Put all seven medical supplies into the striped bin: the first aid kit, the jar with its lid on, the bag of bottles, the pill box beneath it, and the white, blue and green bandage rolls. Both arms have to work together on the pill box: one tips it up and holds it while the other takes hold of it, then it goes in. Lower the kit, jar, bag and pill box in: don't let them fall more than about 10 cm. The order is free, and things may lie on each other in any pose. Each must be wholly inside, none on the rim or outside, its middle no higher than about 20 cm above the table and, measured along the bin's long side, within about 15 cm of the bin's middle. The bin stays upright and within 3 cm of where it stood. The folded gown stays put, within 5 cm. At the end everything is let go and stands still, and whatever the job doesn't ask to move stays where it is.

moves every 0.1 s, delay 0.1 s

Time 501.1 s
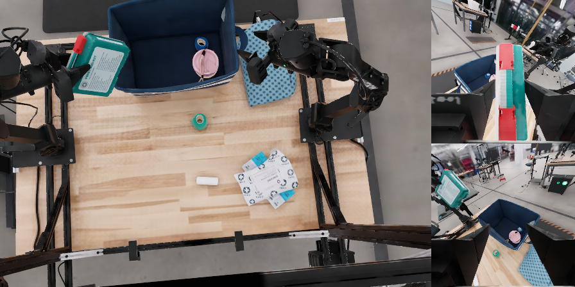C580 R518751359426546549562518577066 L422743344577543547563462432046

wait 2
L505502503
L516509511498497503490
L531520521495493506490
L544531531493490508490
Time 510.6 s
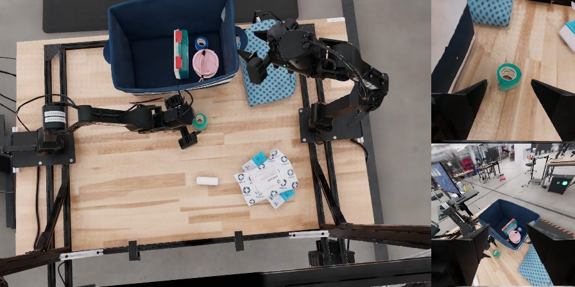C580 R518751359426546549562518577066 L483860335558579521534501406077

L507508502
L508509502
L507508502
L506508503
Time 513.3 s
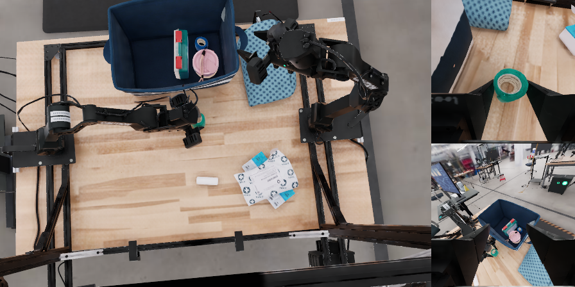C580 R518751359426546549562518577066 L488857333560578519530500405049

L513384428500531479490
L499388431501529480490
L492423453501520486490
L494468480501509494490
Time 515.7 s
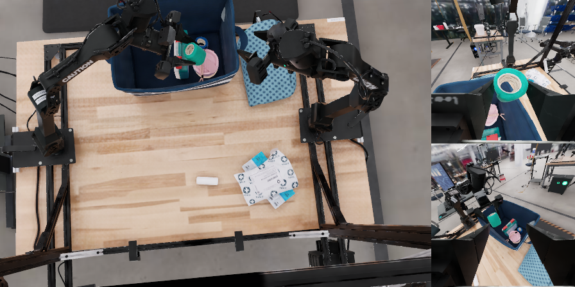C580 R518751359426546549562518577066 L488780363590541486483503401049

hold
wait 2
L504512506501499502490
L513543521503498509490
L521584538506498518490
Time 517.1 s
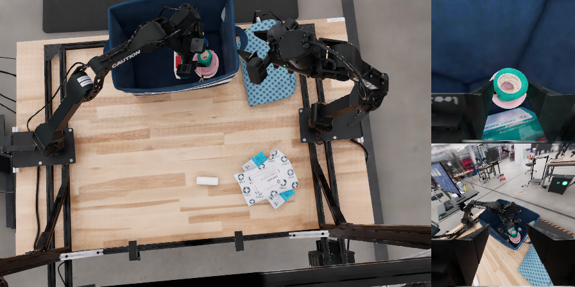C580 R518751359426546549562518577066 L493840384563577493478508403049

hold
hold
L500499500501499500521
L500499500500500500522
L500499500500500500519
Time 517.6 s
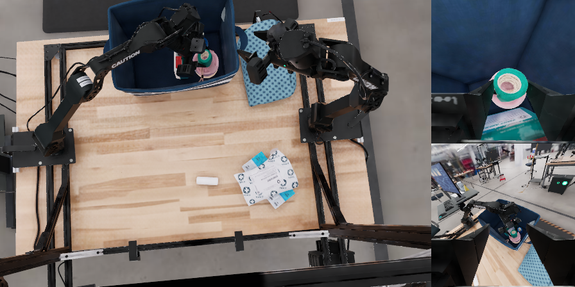C580 R518752359426546549562518577066 L493840384564577493479509403058

hold
hold
hold
hold
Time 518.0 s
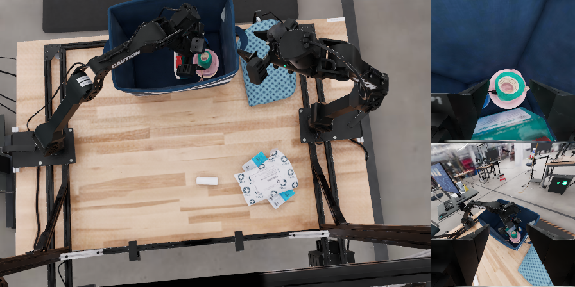C580 R518751359426546549562518577066 L493840384563577493479509403069

L497495501
L493491500
L490489501
L491490501
L495496500
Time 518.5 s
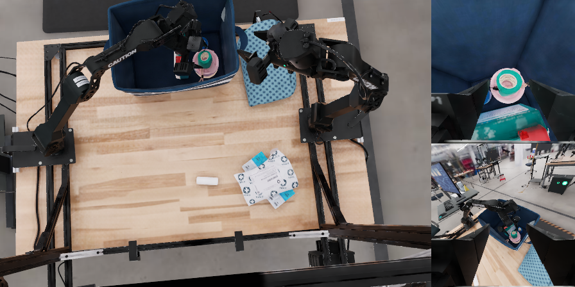C580 R518751359426546549562518577066 L491836384564577493479509403069

L498499500
hold
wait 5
L502491498501499498500
L506466494503495493500
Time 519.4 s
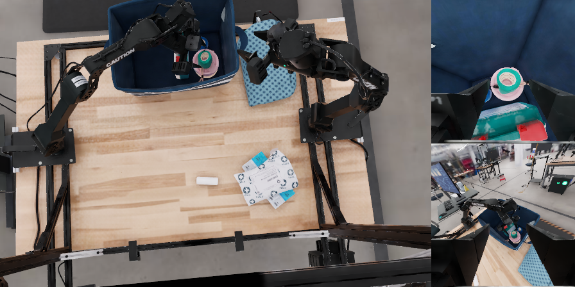C580 R518751359426546549562518577066 L490835384564577493479509403069

L509432487506491486500
L508401478507487479500
L501381469505485473500
L490373462502486469500
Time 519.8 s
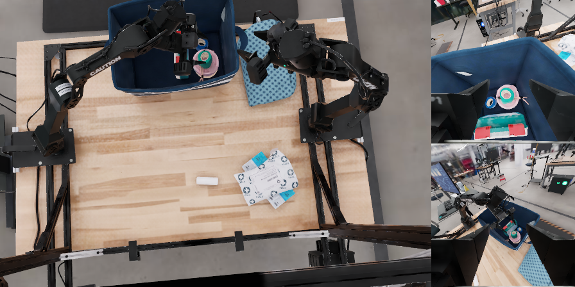C580 R518751359426546549562518577066 L493805378579561508495520402069

L477376458499488467500
L468391460497490468500
L468415466496494474500
L477448479496497483500
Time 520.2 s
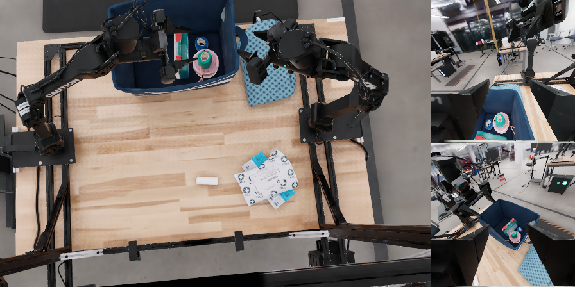C580 R518751359426546549562518577066 L486758362595523523519516403069

L490480492498499493500
L498498499
hold
hold
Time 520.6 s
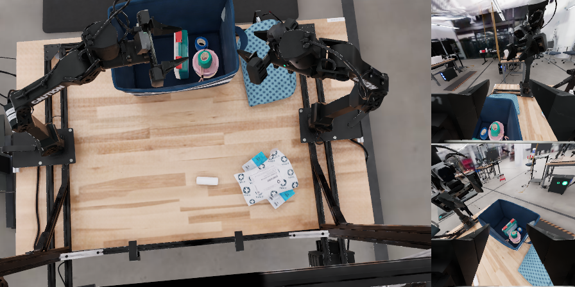C580 R518751359426546549562518577066 L482749358596513524522511403069

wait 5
L506509497499500502500
L522532484495503506500
L540565466490506512500
L551597447487508519500
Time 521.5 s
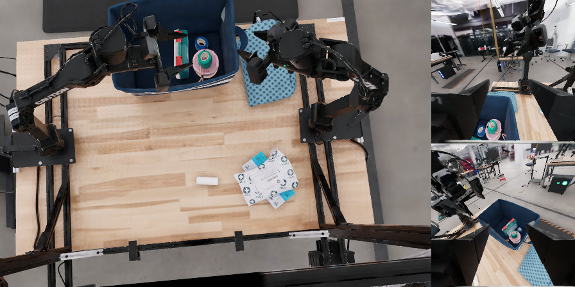C580 R518751359426546549562518577066 L487757354596520521520509402069

L549619426488509523500
L536633409490509526500
L516583441494505516500
L503583439496505517500
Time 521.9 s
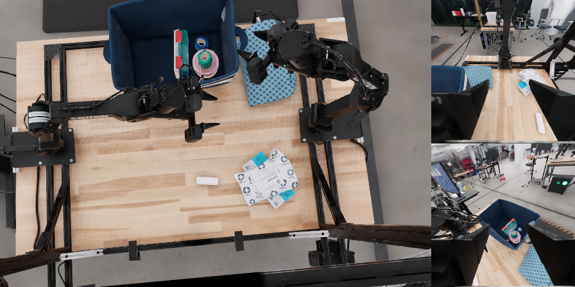C580 R518751359426546549562518577066 L502804324586551505507498400069

L491603425498506521500
L491581439499506517500
L481573449501505516500
L473571448503504515500
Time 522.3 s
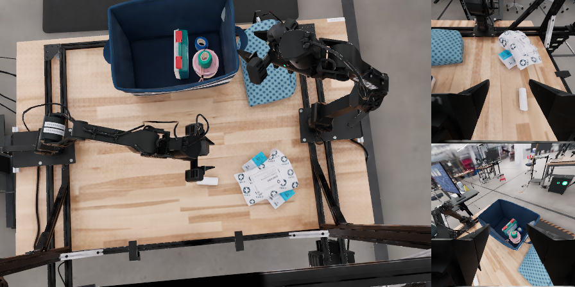C580 R518751359426546549562518577066 L499837301571570498500497400069

L465578444504505516500
L475548469502503510500
L491516491501501503500
L499503498
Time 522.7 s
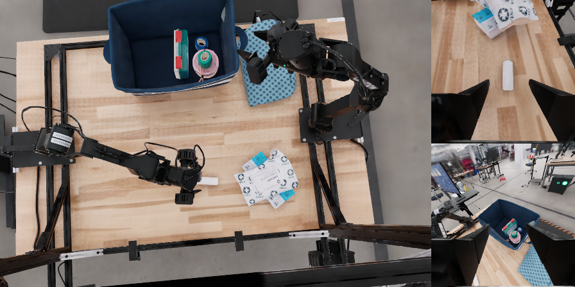C580 R518751359426546549562518577066 L487859284559581498495501400069

hold
hold
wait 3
L503505500500500500481
L507509499500501500481
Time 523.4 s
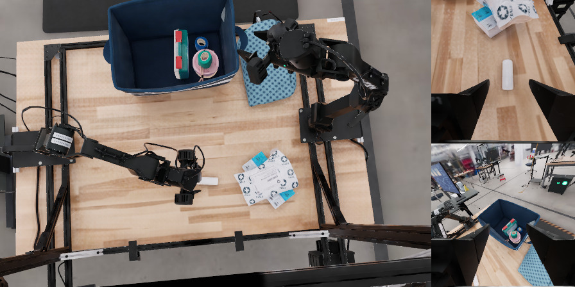C580 R518751359426546549562518577066 L488860284559581498495501400066

L508513500500501500487
L508512500
L505508499
L505508500
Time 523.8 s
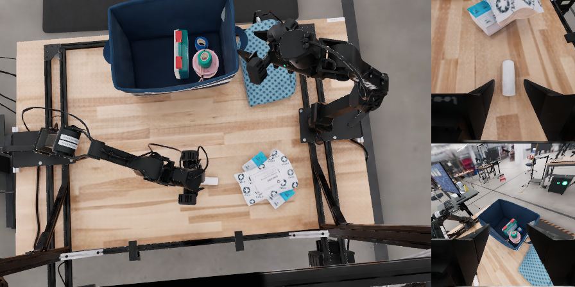C580 R518751359426546549562518577066 L490864284559581498494501400050

L506508500
L507509500
L506507499
L505506499
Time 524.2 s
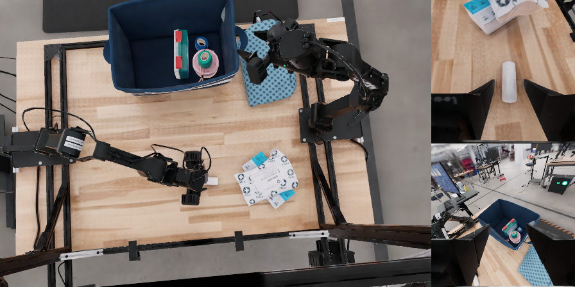C580 R518751359426546549562518577066 L493868284559581498494501400050

L505506500
L503504500
L502504500
L503503500
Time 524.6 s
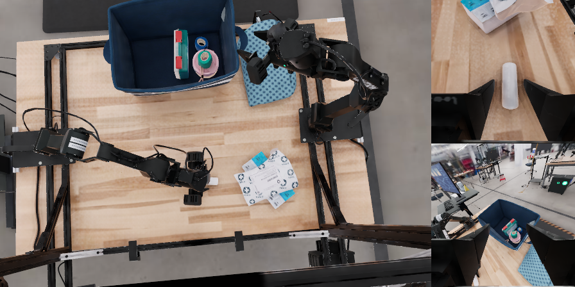C580 R518751359426546549562518577066 L494870284559581498494501400050

L502503500500501500460
L501502499500501500460
L499495500500500500462
L498489501500500500480
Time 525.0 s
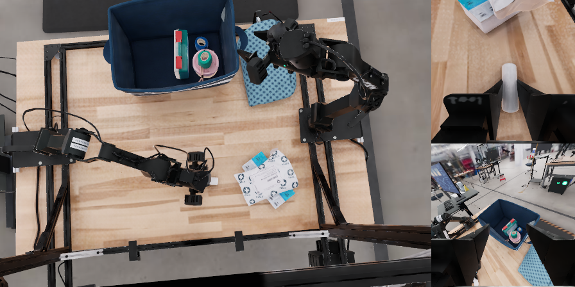C580 R518751359426546549562518577066 L495870284559581497493501400020

L496485500500500500482
L496485500500500500482
L498491501500500500482
L499497500
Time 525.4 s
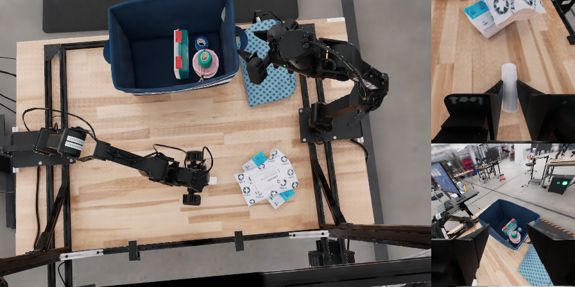C580 R518751359426546549562518577066 L494865284559581497493501400019

hold
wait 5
L501495505499498500490
L504479519498491498490
L507455539497482496490
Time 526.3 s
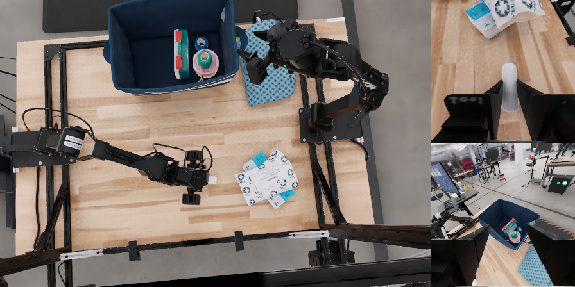C580 R518751359426546549562518577066 L494863285559581498495501400019

L505433558495474493490
L497416575493468490490
L484404586492463488490
L465395593492459486490
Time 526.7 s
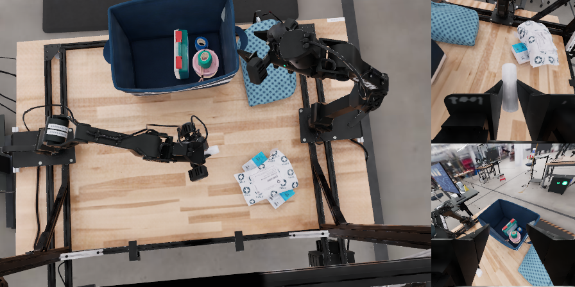C580 R518751359426546549562518577066 L494836309564575516532492406019

L445391594492456483490
L425395589492456481490
L409401578492457479490
L398412563493459479490
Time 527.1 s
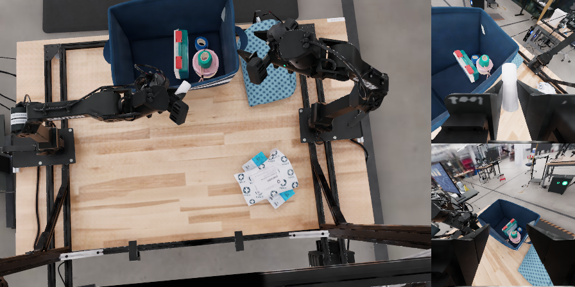C580 R518751359426546549562518577066 L471793345561562548576470442019

L395425547495463480490
L399440532497468481490
L413456519498474484490
L433470509499480487490
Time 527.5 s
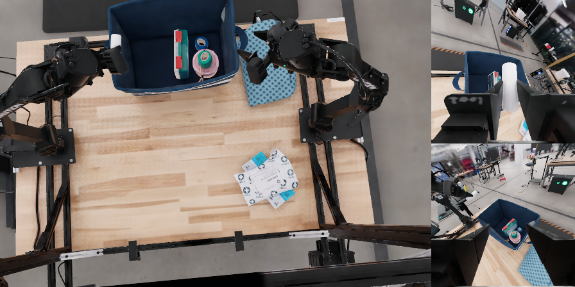C580 R518751359426546549562518577066 L431764363546550573583446485019

L459483503500488492490
L484494502500495497490
L497498501
hold
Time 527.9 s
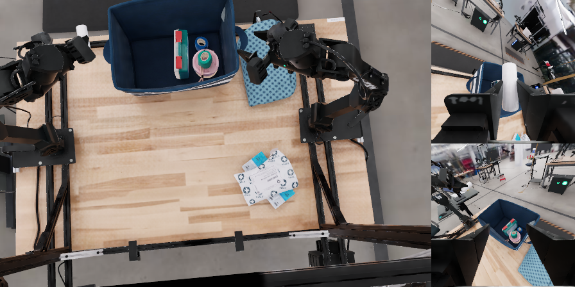C580 R518751359426546549562518577066 L417757364540546579578438497019

hold
hold
hold
L503503501
L509507504497498499490
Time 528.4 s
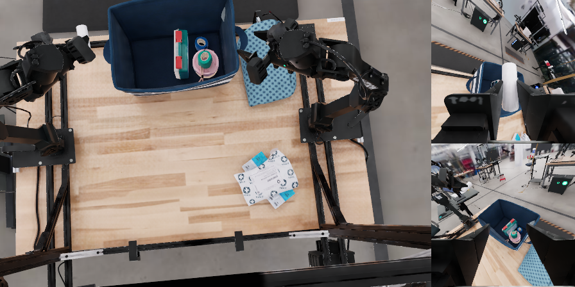C580 R518751359426546549562518577066 L417757364540547579578438497019

L517514508494496498490
L525521513490494497490
L531529517488492496490
L535538520486490496490
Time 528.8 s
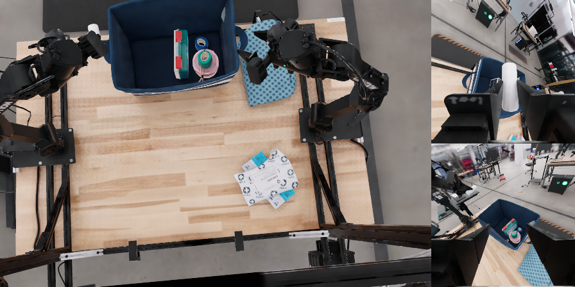C580 R518751359426546549562518577066 L425764368536553577577436508019

L537545523484487495490
L538553526482485495490
L537560527482483495490
L534567527482481495490
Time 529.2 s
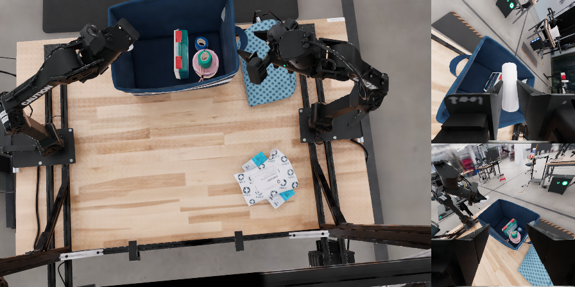C580 R518751359426546549562518577066 L439783377525568569568437537019

L530572526482479495490
L524576525482477496490
L519577523483476497490
L513577521485476497490
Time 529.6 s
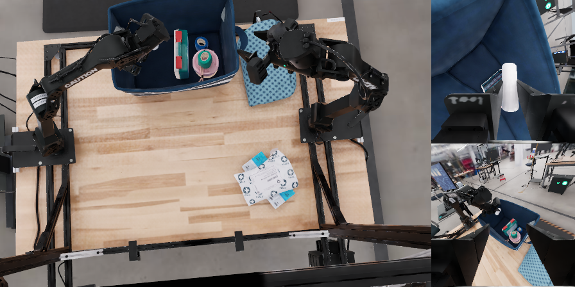C580 R518751359426546549562518577066 L450813387510583555549447570019

L508575517486476498490
L503571514488477499490
L499564511490479500490
L497556507491481500490
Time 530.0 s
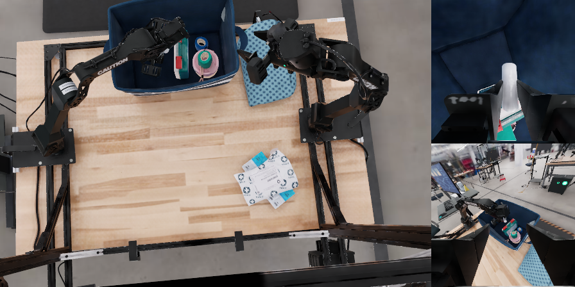C580 R518751359426546549562518577066 L453843393495591540521461590019

L496545505493485500490
L496532503496489500490
L498518502498493500490
L499508501499497500490
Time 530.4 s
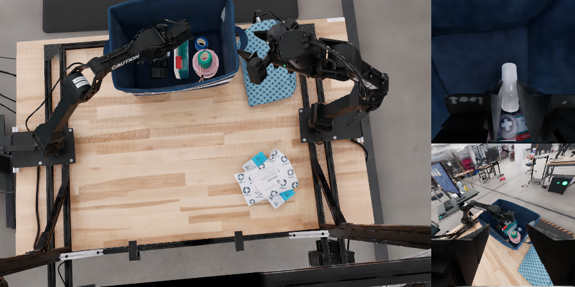C580 R518751359426546549562518577066 L451859395487594531503469595019

hold
hold
hold
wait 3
L500500500500500500540
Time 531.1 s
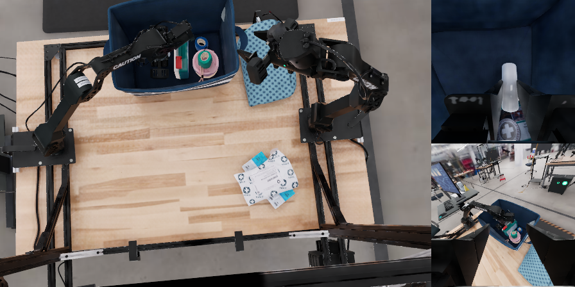C580 R518751359426546549562518577066 L451860395487594530501469595019

L500500501500500500540
L500499500500500500535
L500499500500500500515
hold
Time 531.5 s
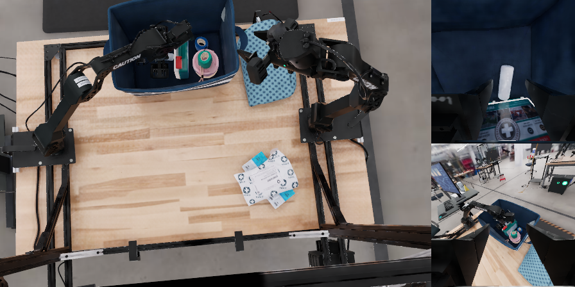C580 R518751359426546549562518577066 L451860395487594530501469595058

hold
hold
hold
L501495498
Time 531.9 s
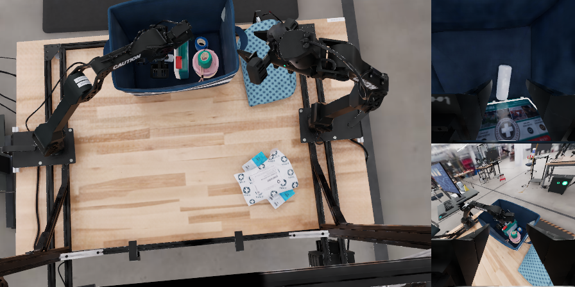C580 R518751359426546549562518577066 L451860395487594530501469595059

L501489496
L501492496
L501492497500500500521
L501491497500500500521
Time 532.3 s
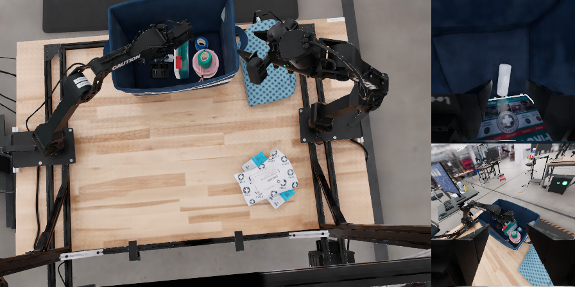C580 R518751359426546549562518577066 L451857394487594530502470595062

L501494498500500500513
L500498499
hold
hold
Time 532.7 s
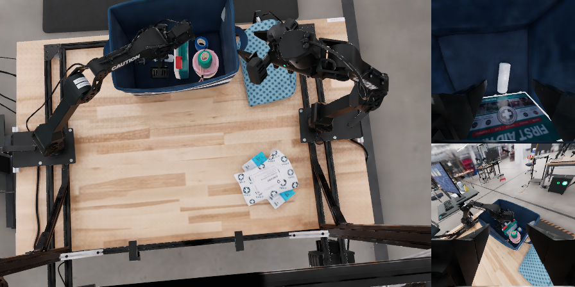C580 R518751359426546549562518577066 L452855393487594530502470595079

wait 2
L503494500501501499500
L510475498505504495500
L518450495509508489500
L522425491513513484500
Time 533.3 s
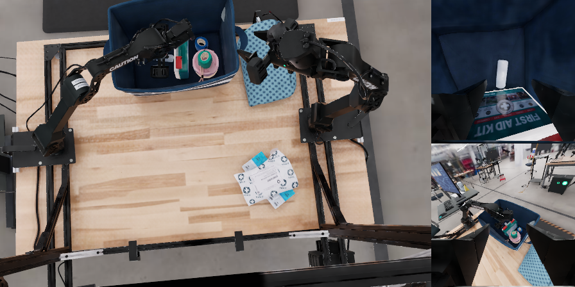C580 R518751359426546549562518577066 L454849393493594534503466594079

L522408484516515480500
L517396478518516478500
L509390471519516478500
L498391467520516478500
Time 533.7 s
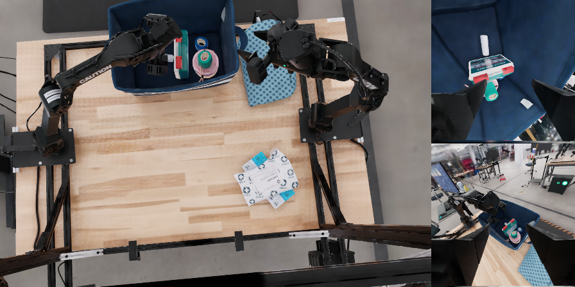C580 R518751359426546549562518577066 L463811386527581553509444582079

L490400465519514479500
L484415468516511483500
L483436474512508487500
L488462484508505492500
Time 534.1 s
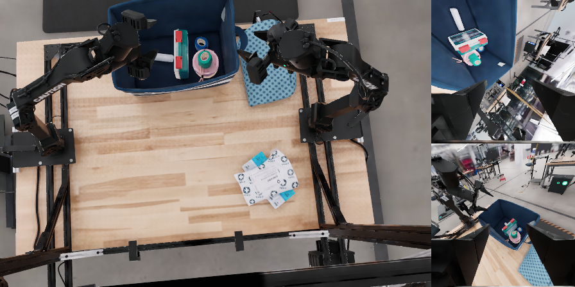C580 R518751359426546549562518577066 L459773373556555562504424565079

L495485494503502497500
hold
hold
hold
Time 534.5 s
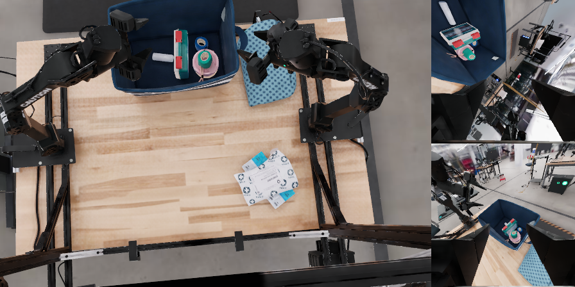C580 R518751359426546549562518577066 L457766371561549562502421561079

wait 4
L506503499501501500500
L523512492501504501500
L546525482502509503500
L566538470504513505500
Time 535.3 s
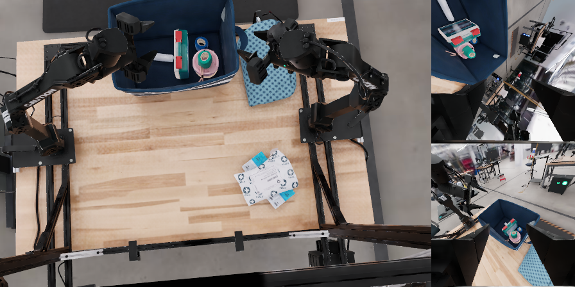C580 R518751359426546549562518577066 L463769369563549560505420560079

L579551455505516506500
L585563437507518507500
L582574421508520507500
L573582405508521507500
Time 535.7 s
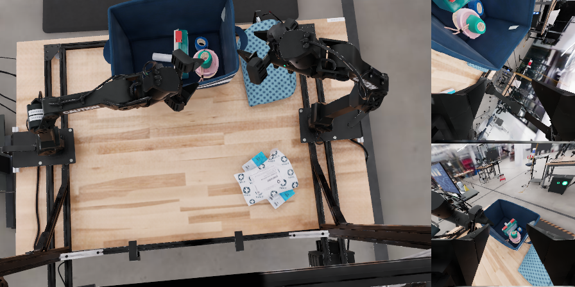C580 R518751359426546549562518577066 L494792348571551548525417550079

L560587395508521506500
L543587391509520505500
L526584394509519505500
L511577404508517504500
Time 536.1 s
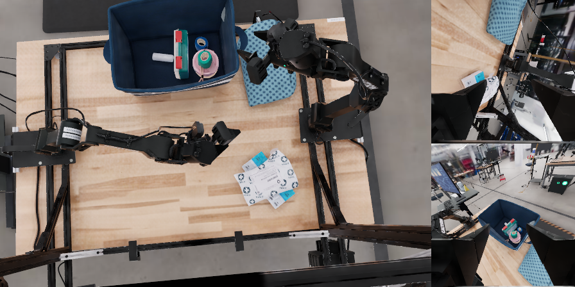C580 R518751359426546549562518577066 L515827306579553532544415530079

L501564420506515502500
L496549442505511502500
L496529466504506501500
L498510487
